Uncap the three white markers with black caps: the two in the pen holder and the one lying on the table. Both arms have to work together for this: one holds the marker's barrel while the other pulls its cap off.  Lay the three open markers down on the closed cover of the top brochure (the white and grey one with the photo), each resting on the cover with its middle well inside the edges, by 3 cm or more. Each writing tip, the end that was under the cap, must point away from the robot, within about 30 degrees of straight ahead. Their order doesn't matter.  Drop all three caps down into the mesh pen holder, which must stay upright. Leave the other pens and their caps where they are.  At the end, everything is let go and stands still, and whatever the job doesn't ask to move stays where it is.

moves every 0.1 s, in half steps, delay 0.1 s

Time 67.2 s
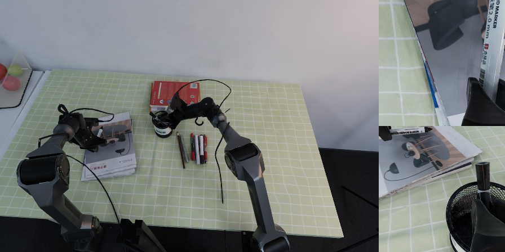C557 R473701391417554517523506597013 L404719361500600504600500493014

L504522498
L504522498
L505518496
L505512496
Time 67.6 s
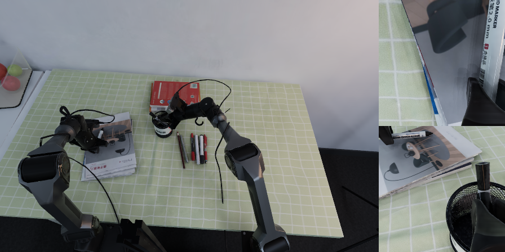C557 R473701391417554517523506597013 L404721361500600504600500493014

L505506496
L504504498
L505504496
L504504498
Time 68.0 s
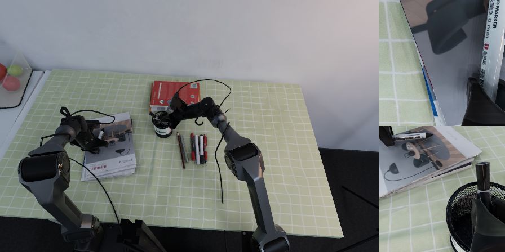C557 R473701391417554517523506597013 L404722361500600504600500494014

L502502497
hold
hold
hold
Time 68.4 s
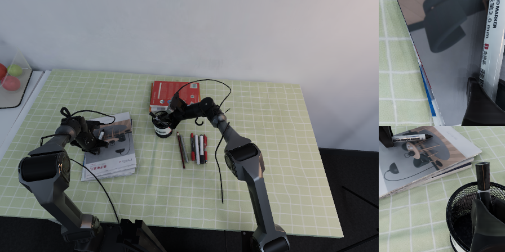C557 R473701391417554517523506597013 L405723360501600504600499493014

hold
R500500500500500500523 L500500500500500500517
R500500500500500500523 L499500502500500500517
R500500500500500500517 L500500500500500500513
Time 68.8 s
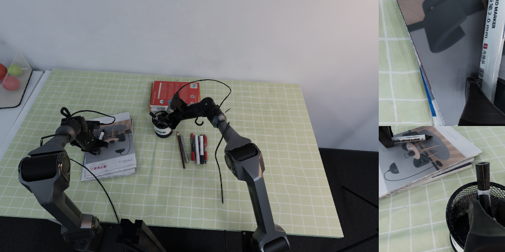C557 R473701391417554517523506597033 L405723360501600504600499493028

hold
hold
hold
hold
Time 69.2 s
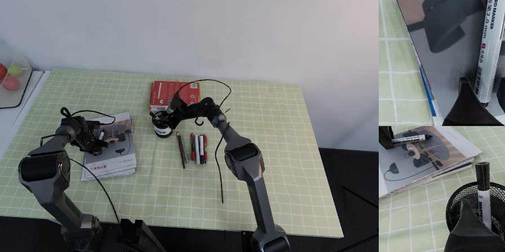C557 R473701391417554517523506597035 L405723360501600504600499493030

R503486502503498502500 L499476502
R508470503507496505500 L499454502
R504470505510494507500 L500448500
R502474508513494506500 L499454497
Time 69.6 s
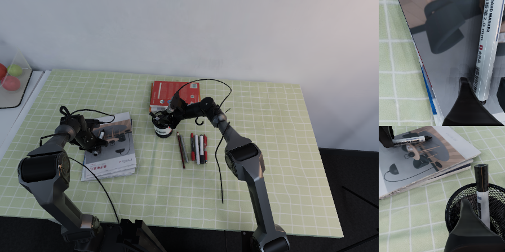C557 R473700391417553517523505597035 L405720361501600505600499493030

R497482508513492506500 L499466497
R497488505511492505500 L499472497
R497494505508494506500 L499472497
R497502505507494505500 L499472497
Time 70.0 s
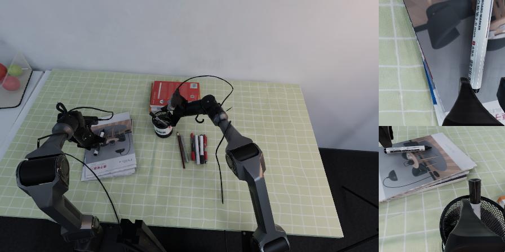C557 R473696393414548518520499598035 L405715361501600504600499493030

R497506505507494505500 L498472499
R499506504505496503500 L498478499
R502506504 L498484499
R503506502 L498488499
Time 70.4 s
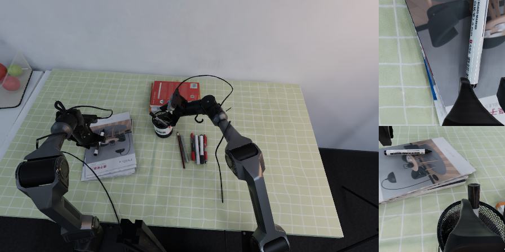C557 R472695393413546518518495598035 L405713361501600504600499493030

R503508502 L498488499
R503508502 L498490499
R503508502 L498494499
R503508502
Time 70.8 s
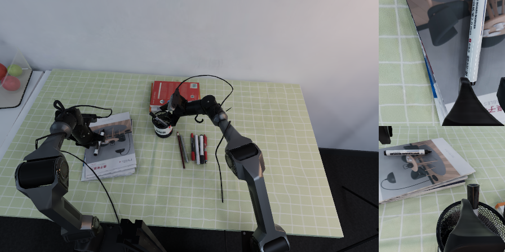C557 R472695393413546518518495598035 L405712361501600504600499493030

R502504501
hold
hold
hold
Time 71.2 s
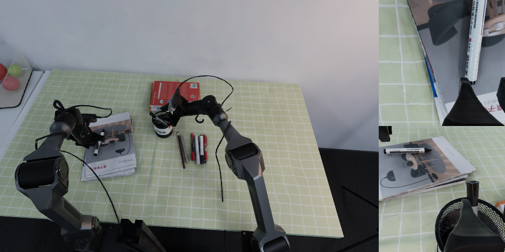C557 R472696394413546518518496598035 L405711361501600504600499493030

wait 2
R483508500502498501500
R469516503503496502500
R460520502502494504500
R467518499501494503500
R471514497
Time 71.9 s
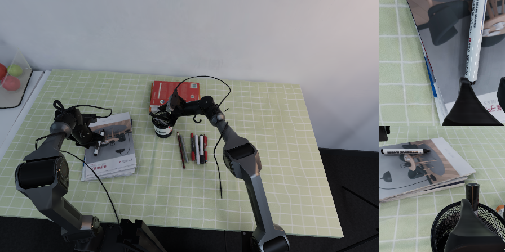C557 R468699395412544517516494599035 L405711361501600504600499493030

R472510495
R477506498
R477508498
R478510500
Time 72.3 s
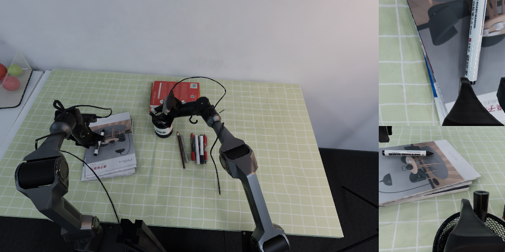C557 R465700395411543516514494599035 L405711361501600504600499493030

R484510499
R487512498
R486512500
R487510501
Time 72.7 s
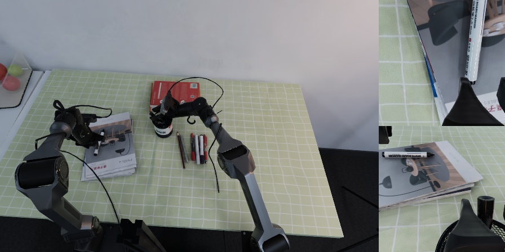C557 R463701395411542515514494599035 L405711361501600504600499493030

R491508499
R496504499499502497464
R497504501499502497464
R497504501499502497480
